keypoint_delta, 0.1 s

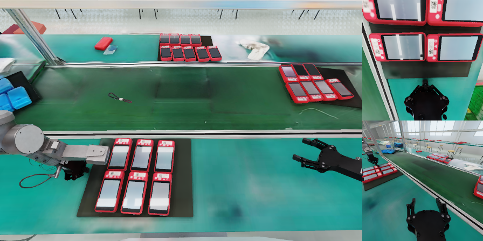R 381 456 198, -66 39 64, 70 0 72, 70. L -324 549 158, 7 100 1, 0 1 -100, 0. Camera 560, 1 83 56, 100 -1 0

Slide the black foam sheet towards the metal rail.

R500500500496500497503499503 L506501498499500500499500500
